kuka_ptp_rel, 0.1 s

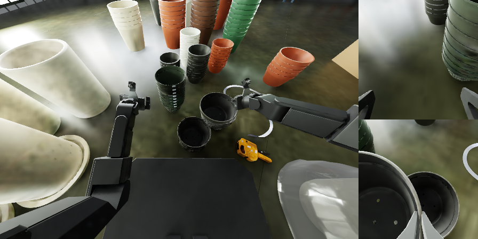R joints -46 56 76 -98 -72 -26 24, 600 -277 326, 67 20 -72, 28 -96 -1, 5. L joints 8 -9 0 96 1 -1 -46, 612 263 330, 85 7 -52, 0 -99 -14, 99. Torso joints 323. Base. Camera 218 24 768, 50 1 -86, 1 -100 -1

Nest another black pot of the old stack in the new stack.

R: PTP_REL {A1 -0.23, A2 0.23, A3 -0.06, A4 1.52, A5 -0.64, A6 2.95, A7 -0.03}
R: GRIP(0.0)
L: GRIP(99.2)
